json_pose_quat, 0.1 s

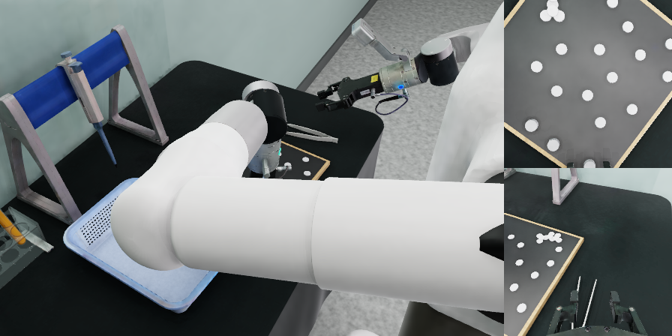R 383 -356 94, 82 31 -47, 35 -94 0, 39. L 363 -41 42, 7 -10 -99, -81 -59 0, 36. Camera 55 508 733, 38 -63 -68, -86 -52 0
{"right": {"position": [0.383, -0.356, 0.094], "rotation": [0.093, -0.844, -0.152, -0.505], "gripper": 0.039}, "left": {"position": [0.363, -0.041, 0.042], "rotation": [0.029, 0.889, -0.453, 0.055], "gripper": 0.036}}

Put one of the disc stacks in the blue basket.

{"right": {"position": [0.384, -0.356, 0.094], "rotation": [0.093, -0.844, -0.153, -0.505], "gripper": 0.038}, "left": {"position": [0.364, -0.041, 0.036], "rotation": [0.027, 0.889, -0.454, 0.056]}}
